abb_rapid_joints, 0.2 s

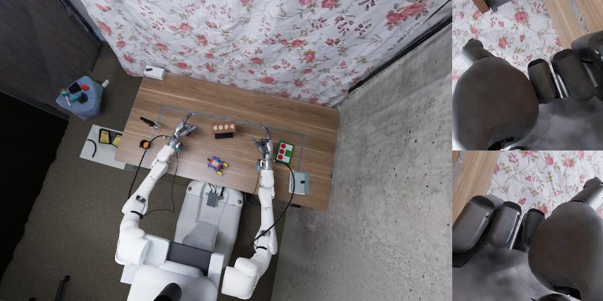R joints -48 -30 -20 -80 34 17 1, 665 -178 204, 45 88 17, -87 39 30, 95, tips -39 -118 235, -39 -230 231, 0 -139 141, 17 -145 132, 34 -150 121. L joints 46 32 23 -72 -36 -17 -3, 661 201 156, 43 -90 10, 84 36 -40, 97, tips -55 117 234, -58 232 229, -8 139 139, 10 147 132, 30 150 125. Camera 310 -83 1305, 19 5 -98, 25 -97 0
T_ROB_R: MoveAbsJ [-48.1,-29.6,-20.1,-79.9,34.0,16.7,0.6], vmax, fine, tool0;
T_ROB_R: g_MoveTo 95.0;
T_ROB_R: Set_thumb [-38.8,-117.7,234.6];
T_ROB_R: Set_index [-39.3,-229.7,231.3];
T_ROB_R: Set_middle [-0.3,-139.0,141.4];
T_ROB_R: Set_ring [17.4,-144.6,131.6];
T_ROB_R: Set_little [34.0,-149.8,121.2];
T_ROB_L: MoveAbsJ [46.3,31.6,23.4,-72.4,-35.5,-17.1,-3.1], vmax, fine, tool0;
T_ROB_L: g_MoveTo 97.0;
T_ROB_L: Set_thumb [-55.2,116.8,234.0];
T_ROB_L: Set_index [-58.0,232.0,229.5];
T_ROB_L: Set_middle [-8.4,139.1,139.4];
T_ROB_L: Set_ring [9.9,146.7,132.5];
T_ROB_L: Set_little [30.1,149.7,124.9];

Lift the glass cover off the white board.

T_ROB_R: MoveAbsJ [-48.5,-30.3,-16.1,-81.1,27.8,19.6,3.2], vmax, fine, tool0;
